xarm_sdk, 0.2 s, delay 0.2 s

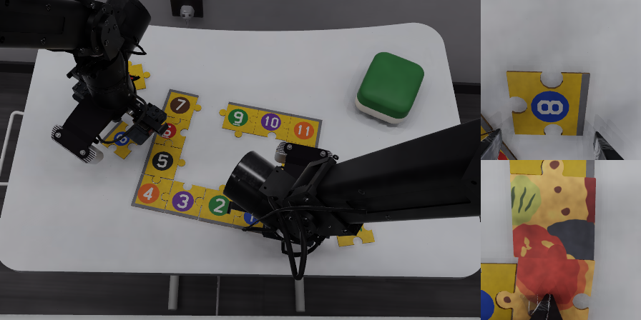R 214 -72 14, 29 -3 -96, -20 -98 -3, 0. L 367 177 22, 1 0 -100, 58 81 1, 64. Camera -12 10 711, 42 -2 -91, 0 -100 2
right.set_servo_cartesian([214.0, -72.1, 14.4, -178.3, -16.9, -12.1])
right.set_gripper_position(0)
left.set_servo_cartesian([367.3, 176.7, 21.8, 179.5, 0.7, 144.4])
left.set_gripper_position(615)

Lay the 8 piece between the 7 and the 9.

right.set_servo_cartesian([207.1, -80.0, 5.5, -179.5, -15.1, -12.3])
left.set_servo_cartesian([365.7, 177.3, 9.4, 179.7, 0.2, 144.2])
left.set_gripper_position(624)
